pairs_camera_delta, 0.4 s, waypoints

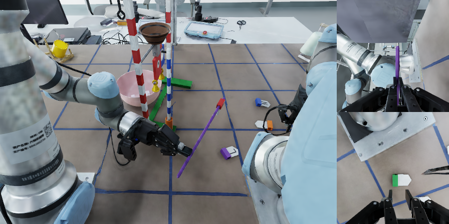R 414 58 596, 14 72 68, -89 -21 41, 32. L 52 111 505, 86 36 -36, 2 69 73, 7. Camera 579, -2 -68 -73

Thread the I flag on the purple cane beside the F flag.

R: position x=+12 y=+17 z=+0 rotation rx=-0.2 ry=-0.2 rz=-0.5 grip=+1 | L: position x=+0 y=+0 z=+0 rotation rx=-0.1 ry=-0.1 rz=+0.0 grip=-7
